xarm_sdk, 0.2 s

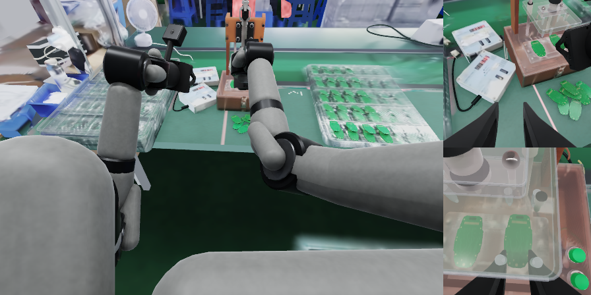R 726 -26 95, 71 -4 -70, -6 -100 1, 20. L 613 153 184, 77 -36 -53, -42 -91 0, 23. Base. Camera 63 60 483, 69 1 -72, -1 -100 -3
right.set_servo_cartesian([726.1, -26.3, 94.8, 179.6, -45.5, -3.0])
right.set_gripper_position(192)
left.set_servo_cartesian([613.0, 153.5, 183.5, 179.8, -58.3, -24.9])
left.set_gripper_position(221)
base.move(0.0, 0.0, 0.0)

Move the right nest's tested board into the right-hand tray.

right.set_servo_cartesian([726.9, -26.4, 108.0, 179.7, -48.4, -3.2])
right.set_gripper_position(133)
left.set_servo_cartesian([613.0, 153.5, 183.5, 179.9, -58.3, -25.0])
left.set_gripper_position(226)
base.move(-0.1, 0.0, 0.0)
